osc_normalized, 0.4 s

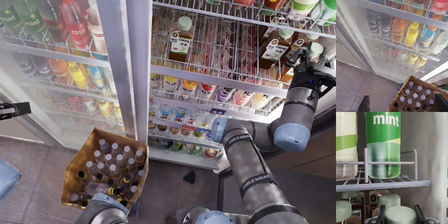R 433 -577 176, 80 -59 6, -59 -81 0, 41. L 379 278 139, 49 -1 -87, 1 -100 1, 88. Camera 85 -12 695, 38 -16 -91, -19 -98 9

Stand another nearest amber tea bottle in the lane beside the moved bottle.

[-0.057, 0.017, 0.152, -0.030, -0.081, 0.049, 0.97, 0.000, 0.000, 0.000, 0.000, 0.000, 0.000, -1.00]
